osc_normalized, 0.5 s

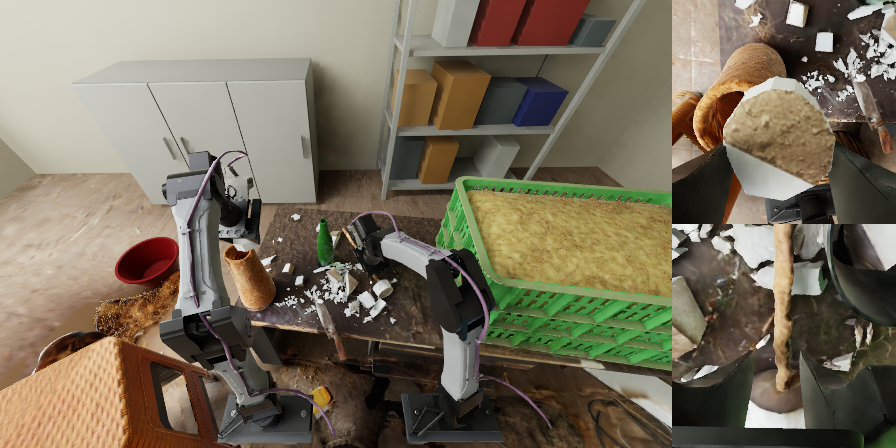R 390 -70 54, 38 3 -92, 41 -90 14, 33. L 332 291 303, 48 -9 -87, -7 -100 6, 62. Camera -106 49 802, 70 1 -71, 0 -100 -1

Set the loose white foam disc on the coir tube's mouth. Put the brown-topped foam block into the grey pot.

[-0.001, 0.003, 0.000, -0.001, -0.001, -0.003, 0.27, 0.037, 0.123, -0.122, 0.001, -0.036, 0.198, 0.07]
